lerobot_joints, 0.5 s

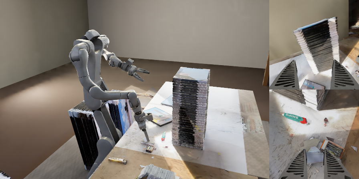R joints -71 -4 -26 -80 6 -73 3, 487 -57 66, 27 14 -95, 44 -90 0, 59. L joints 168 44 -23 -167 -25 19 34, 364 254 485, 94 -1 -35, -12 -95 -29, 119. Camera 967 -1663 1095, -32 88 -34, 94 35 0
{"right_j1.pos": -71.0, "right_j2.pos": -3.6, "right_j3.pos": -26.3, "right_j4.pos": -80.1, "right_j5.pos": 6.0, "right_j6.pos": -72.9, "right_j7.pos": 3.3, "right_grip.pos": 49, "left_j1.pos": 167.9, "left_j2.pos": 44.5, "left_j3.pos": -23.3, "left_j4.pos": -166.5, "left_j5.pos": -25.4, "left_j6.pos": 19.4, "left_j7.pos": 34.0, "left_grip.pos": 99}

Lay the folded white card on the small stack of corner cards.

{"right_j1.pos": -68.3, "right_j2.pos": 1.0, "right_j3.pos": -27.5, "right_j4.pos": -70.0, "right_j5.pos": 5.2, "right_j6.pos": -66.7, "right_j7.pos": 1.7, "right_grip.pos": 48, "left_j1.pos": 167.9, "left_j2.pos": 44.5, "left_j3.pos": -23.3, "left_j4.pos": -166.5, "left_j5.pos": -25.4, "left_j6.pos": 19.4, "left_j7.pos": 34.0, "left_grip.pos": 99}
